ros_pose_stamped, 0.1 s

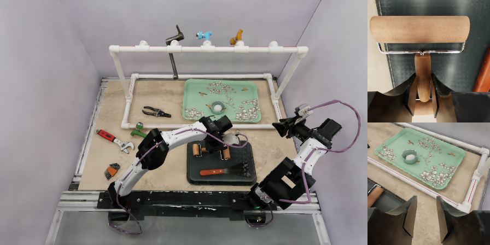R 304 -414 215, 84 48 -25, 50 -87 0, 34. L 245 -128 47, 1 -32 -95, -100 -6 1, 23. Camera -164 -8 998, 51 2 -86, 1 -100 -2
right_pose: {position: {x: 0.3036, y: -0.4138, z: 0.2145}, orientation: {x: -0.765, y: -0.206, z: -0.590, w: 0.158}}
right_gripper: {position: 0.0343}
left_pose: {position: {x: 0.2446, y: -0.1284, z: 0.0472}, orientation: {x: 0.719, y: -0.676, z: 0.115, w: 0.112}}
left_gripper: {position: 0.0226}

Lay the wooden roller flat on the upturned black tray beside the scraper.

right_pose: {position: {x: 0.3037, y: -0.4139, z: 0.2144}, orientation: {x: -0.765, y: -0.206, z: -0.590, w: 0.158}}
right_gripper: {position: 0.0335}
left_pose: {position: {x: 0.2379, y: -0.1326, z: 0.0443}, orientation: {x: 0.714, y: -0.681, z: 0.113, w: 0.116}}
left_gripper: {position: 0.0104}
